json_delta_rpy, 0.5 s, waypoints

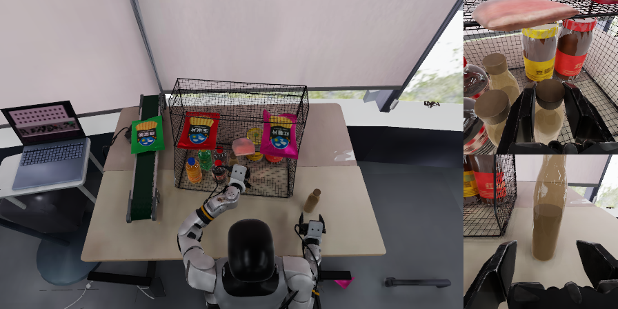R 236 -269 78, 96 -19 -19, -19 -98 6, 61. L 411 -18 165, 89 -38 -27, -39 -92 2, 26. Camera -156 47 1129, 55 -1 -83, -4 -100 -1

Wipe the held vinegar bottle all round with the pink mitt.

{"right": {"position": {"x": -4.0, "y": -3.7, "z": -6.2}, "rotation": {"roll": 3.7, "pitch": -0.5, "yaw": -1.0}, "grip": 0.76}, "left": {"position": {"x": -3.9, "y": -6.2, "z": 0.9}, "rotation": {"roll": 1.0, "pitch": -0.5, "yaw": -1.4}, "grip": 0.00}}
